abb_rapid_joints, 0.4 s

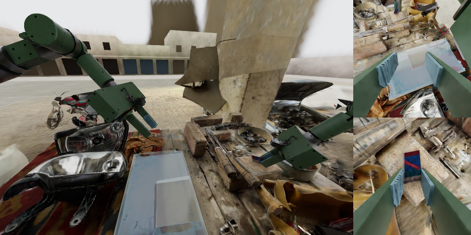R joints 60 37 -52 -109 134 53 -27, 467 -351 92, 25 44 -86, 86 -51 0, 26. L joints -34 63 -9 -95 -140 73 23, 443 81 251, -12 -63 -76, -99 17 1, 48. Torso joints 466. Base. Camera 132 -3 430, 91 0 -42, 0 -100 0
T_ROB_R: MoveAbsJ [59.6,37.2,-52.2,-109.2,133.8,53.4,-26.6], vmax, fine, tool0;
T_ROB_R: g_MoveTo 26.2;
T_ROB_L: MoveAbsJ [-34.4,62.5,-8.8,-95.4,-140.4,72.6,22.7], vmax, fine, tool0;
T_ROB_L: g_MoveTo 48.1;
Set_torso [466.1];
Set_base [0.0,0.0,0.0];

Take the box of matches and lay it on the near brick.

T_ROB_R: MoveAbsJ [58.8,37.2,-52.5,-109.5,133.3,52.5,-26.7], vmax, fine, tool0;
T_ROB_R: g_MoveTo 19.6;
T_ROB_L: g_MoveTo 47.4;
